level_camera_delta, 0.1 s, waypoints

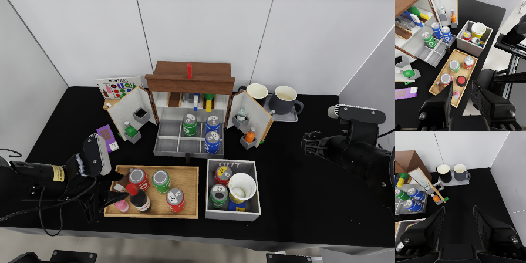R 296 403 256, 9 69 72, 99 2 -14, 61. L -172 437 156, 51 83 25, 44 0 -90, 40. Camera 638, 0 82 57, 100 0 0

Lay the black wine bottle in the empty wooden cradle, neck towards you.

R501501499500500500499 L502507502500500500499
